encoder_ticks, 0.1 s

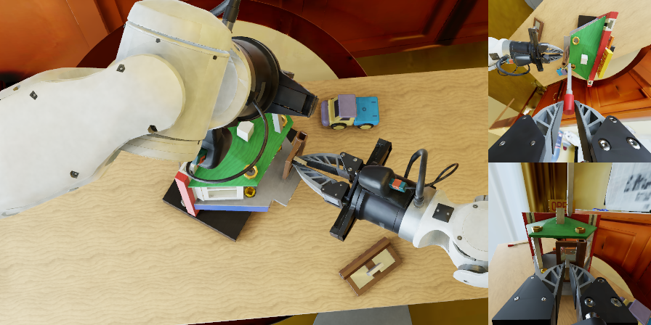R joints -39 -39 -34 -83 54 -48 -10, 351 -100 215, 57 78 -26, 81 -59 0, 6. L joints 30 -58 -21 -117 49 -43 -73, 391 -49 437, 35 -36 -86, 53 84 -13, 16. Camera 110 14 1064, 29 -4 -96, -12 -99 0
1607,1602,1658,1107,2658,1506,1933,6,2389,1393,1814,714,2609,1564,1214,16

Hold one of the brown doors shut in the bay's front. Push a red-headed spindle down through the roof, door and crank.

1608,1604,1659,1105,2658,1507,1932,0,2353,1331,1859,760,2644,1505,1200,0
